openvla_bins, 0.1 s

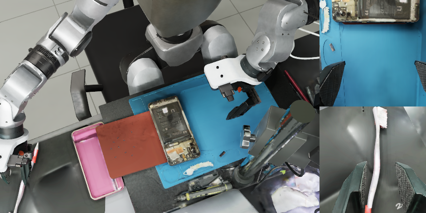R -297 153 762, -5 92 38, -100 -7 3, 32. L 127 -16 775, -40 53 75, -32 -84 43, 82. Camera 766, 0 -46 -89

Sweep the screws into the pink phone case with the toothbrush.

128 129 130 128 128 128 100 128 128 128 128 128 128 255
